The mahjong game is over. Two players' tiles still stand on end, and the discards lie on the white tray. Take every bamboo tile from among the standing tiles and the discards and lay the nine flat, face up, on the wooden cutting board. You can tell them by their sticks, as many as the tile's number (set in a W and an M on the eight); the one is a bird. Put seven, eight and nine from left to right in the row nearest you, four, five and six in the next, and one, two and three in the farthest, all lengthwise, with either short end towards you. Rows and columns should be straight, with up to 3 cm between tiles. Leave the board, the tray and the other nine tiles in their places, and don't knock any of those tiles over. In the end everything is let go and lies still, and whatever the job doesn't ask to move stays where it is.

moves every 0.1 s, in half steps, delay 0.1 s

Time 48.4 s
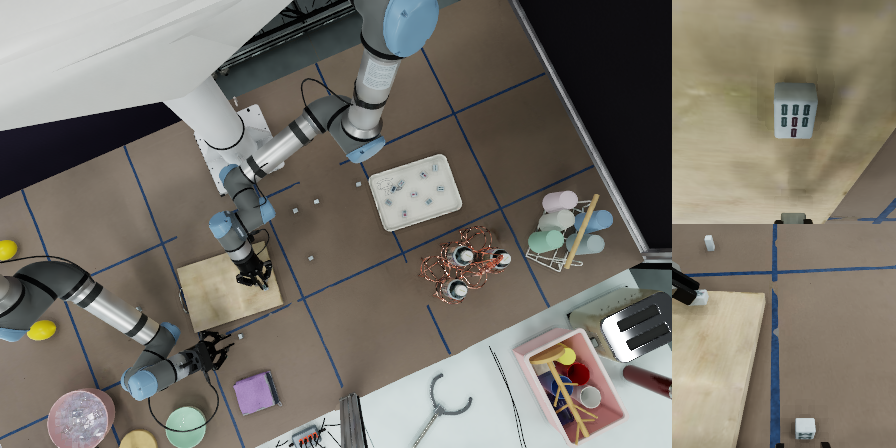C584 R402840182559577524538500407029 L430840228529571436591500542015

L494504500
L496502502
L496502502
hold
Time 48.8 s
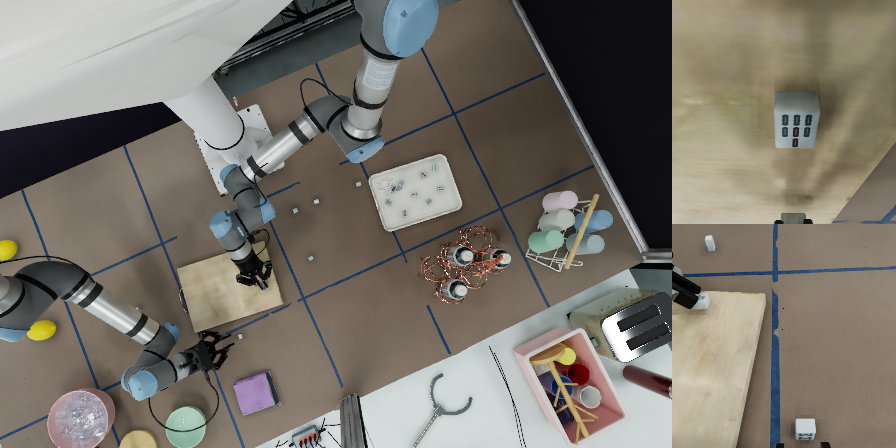C584 R402840182559577524538500407029 L430841228529571435591500541015

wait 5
L499502501
L499504501
L497506503
L496506504
L496506504
L496506504
L496506504
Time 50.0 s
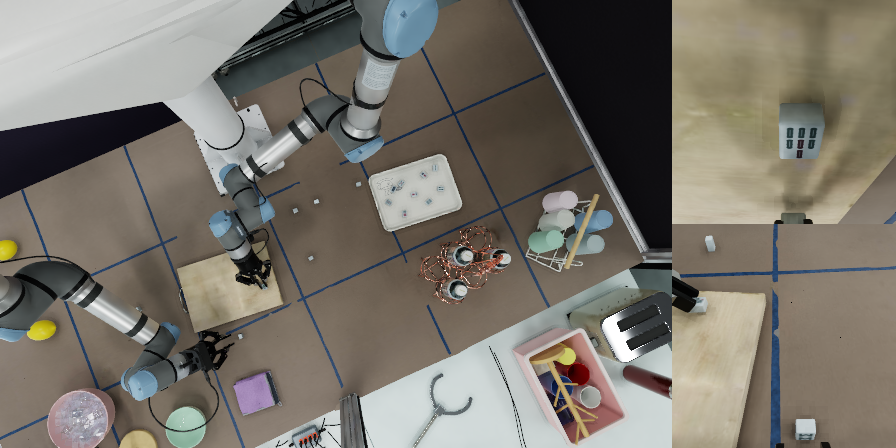C584 R402840182559577524538500407029 L429842229529571435591500541015

L497506503
L499506501
L499506501
L500508500
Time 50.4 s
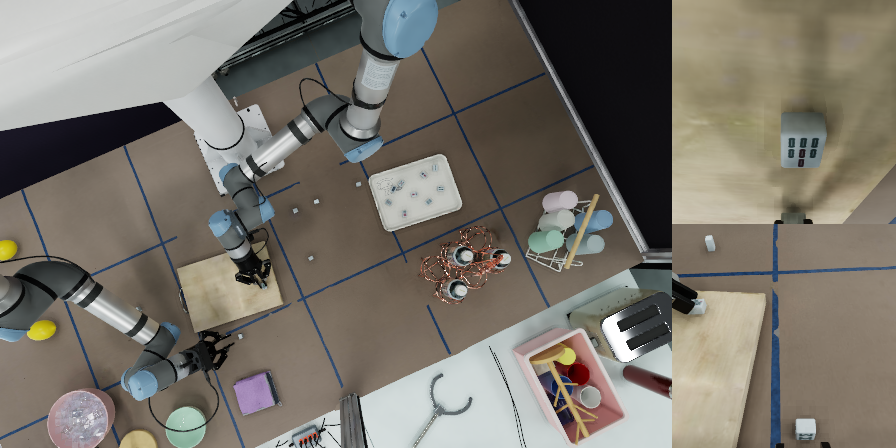C584 R402840182559577524538500407028 L429843229529571435591500541015

L500508500
L500508500
L500508500
L500508500
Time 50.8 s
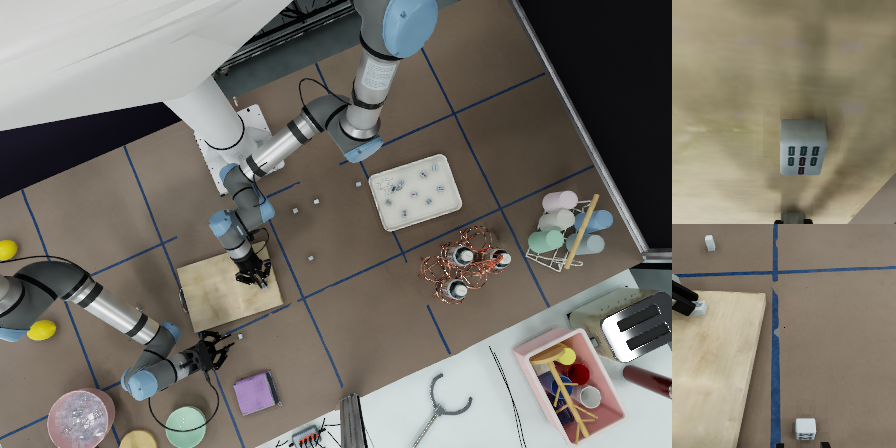C584 R402840182559577524538500407028 L429844229529571435591500541015

L500508500
L500508500
L500510500
L500500500
